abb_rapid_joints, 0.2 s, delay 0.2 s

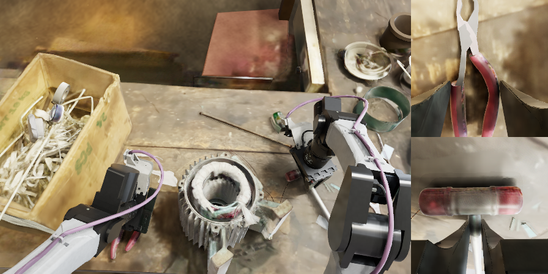R joints -7 120 86 -56 -2 -31, 354 -284 19, 0 4 -100, 41 -91 -4, 14. L joints -17 76 32 -16 -2 -3, 255 156 22, 49 -11 -87, -23 -97 0, 60. Camera 30 -11 839, 48 0 -88, 4 -100 2
T_ROB_R: MoveAbsJ [-6.7,120.3,86.3,-56.3,-2.3,-31.0], vmax, fine, tool0;
T_ROB_R: g_MoveTo 13.8;
T_ROB_L: MoveAbsJ [-17.5,76.3,32.0,-15.8,-2.3,-3.3], vmax, fine, tool0;
T_ROB_L: g_MoveTo 59.8;

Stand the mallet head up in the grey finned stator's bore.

T_ROB_R: MoveAbsJ [-5.2,108.3,90.7,-59.2,-5.4,-30.1], vmax, fine, tool0;
T_ROB_R: g_MoveTo 0.0;
T_ROB_L: MoveAbsJ [-17.4,76.3,30.8,-15.3,-1.8,-3.7], vmax, fine, tool0;
T_ROB_L: g_MoveTo 18.7;
